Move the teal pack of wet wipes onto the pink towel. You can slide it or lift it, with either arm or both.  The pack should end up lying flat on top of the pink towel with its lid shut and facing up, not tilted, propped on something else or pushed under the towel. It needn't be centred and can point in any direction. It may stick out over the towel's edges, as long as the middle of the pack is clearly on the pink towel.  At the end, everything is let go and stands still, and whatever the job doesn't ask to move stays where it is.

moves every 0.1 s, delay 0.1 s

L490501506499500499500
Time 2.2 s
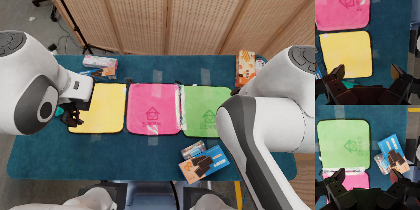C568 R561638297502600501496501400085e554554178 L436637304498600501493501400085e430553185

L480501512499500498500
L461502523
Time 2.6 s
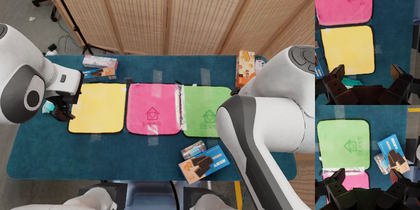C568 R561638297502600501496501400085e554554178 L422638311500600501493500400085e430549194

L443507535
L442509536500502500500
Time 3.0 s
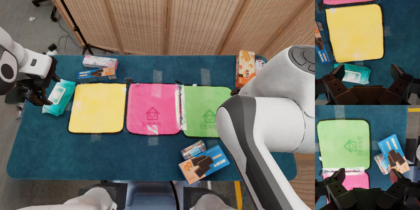C568 R561638297502600501496501400085e554554178 L400641324500600500492500400085e428546211

L444515535
L446519535
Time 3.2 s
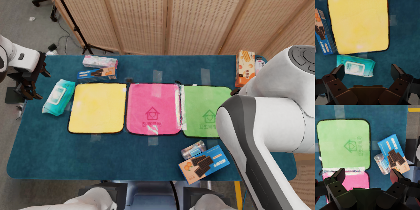C568 R561638297502600501496501400085e554554178 L388644331499600500491500400085e426546222

L445522534500501499500
L448528532
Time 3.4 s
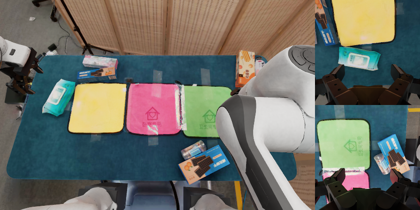C568 R561638297502600501496501400085e554554178 L374650339500600500491500400085e423548237

L450533532500501500500
L460538527
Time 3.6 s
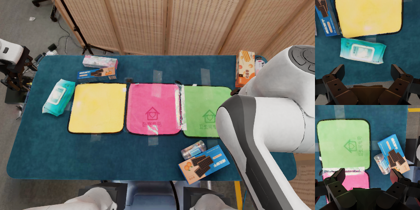C568 R561638297502600501496501400085e554554178 L365655344500600500491500400085e421550245

L469539522
L482530513
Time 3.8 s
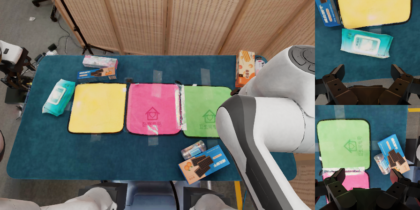C568 R561638297502600501496501400085e554554178 L357663349499600500490500400085e418555255

L489521508
L497508504
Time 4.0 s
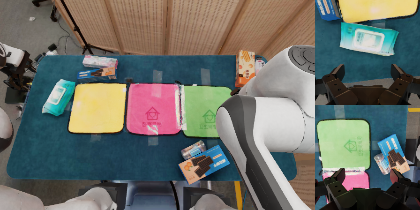C568 R561638297502600501496501400085e554554178 L354669351499600500490500400085e416558261

L499502502
hold
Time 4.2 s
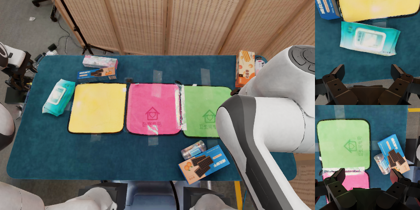C568 R561638297502600501496501400085e554554178 L353671351499600500490500400085e416559262

hold
hold
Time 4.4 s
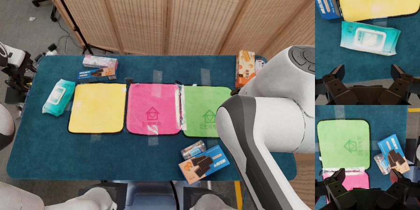C568 R561638297502600501496501400085e554554178 L353670351499600500490500400085e416559262

hold
L495508501500503499500
L489515503500505499500
L482530506500506499500
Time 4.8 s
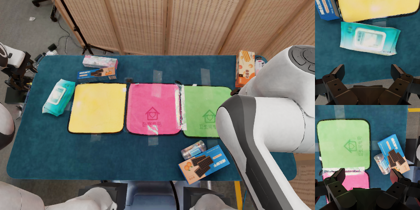C568 R561638297502600501496501400085e554554178 L352672351500600500487500401085e415560263

L481539508500507500500
L485547507500509500500
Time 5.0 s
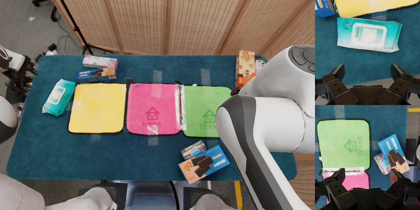C568 R561638297502600501496501400085e554554178 L348679352501600500482500402085e412563267

L488549506500509500500
L493547504501505500500
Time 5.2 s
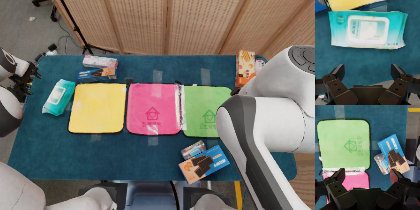C568 R561638297502600501496501400085e554554178 L345692353501600499474499403085e409570273

L495546503
L500537502
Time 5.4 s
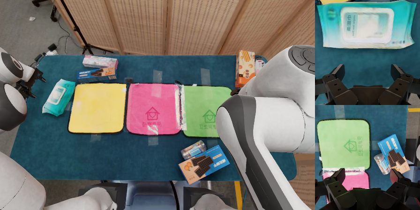C568 R561638297502600501496501400085e554554178 L344699353501600499473500404085e407573276

L503529501
L509516500
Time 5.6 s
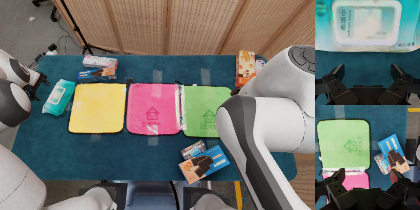C568 R561638297502600501496501400085e554554178 L345707353501600499473500404085e405577278

L514510497
L518504495
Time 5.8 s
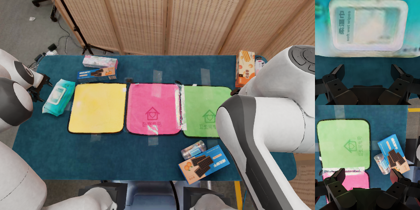C568 R561638297502600501496501400085e554554178 L347710353501600500473500404085e406578279

L520500495
L525498493
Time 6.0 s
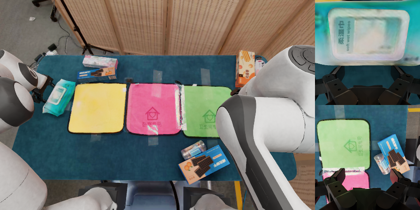C568 R561638297502600501496501400085e554554178 L351711352501600500473500404085e408576279

L530500491
L541501488
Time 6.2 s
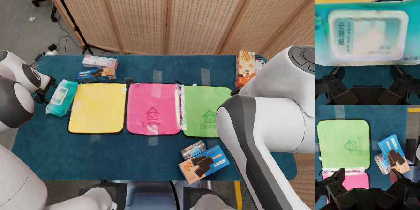C568 R561638297502600501496501400085e554554178 L357710350501600500473500404085e410574277

L547500486
L552499484
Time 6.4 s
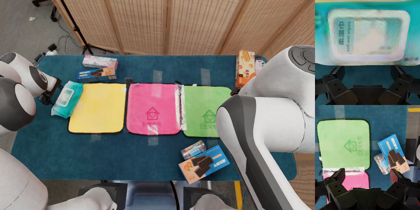C568 R561638297502600501496501400085e554554178 L364711349501600500473500404085e413571276

L552499484500499501500
L550500483500496501500
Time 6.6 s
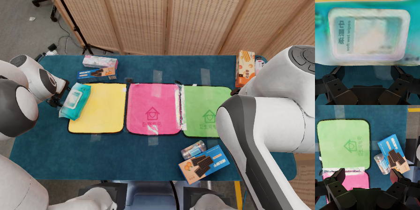C568 R561638297502600501496501400085e554554178 L378710345501600500473500404085e418567273

L550500482500494501500
L550500483500493500500
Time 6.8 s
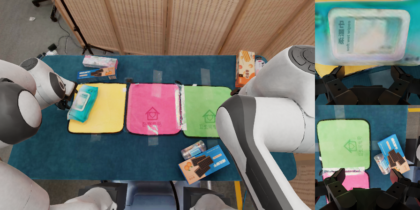C568 R561638297502600501496501400085e554554178 L386710342501600500477500403085e421565271

L551499485500493500500
L552499488500494500500
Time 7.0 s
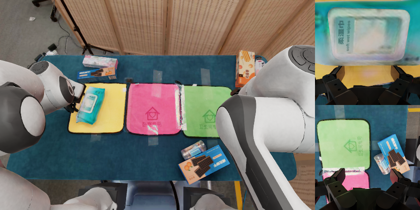C568 R561638297502600501496501400085e554554178 L397710339501600500482500402085e425562269

L553500489500494501500
L553500490500493501500
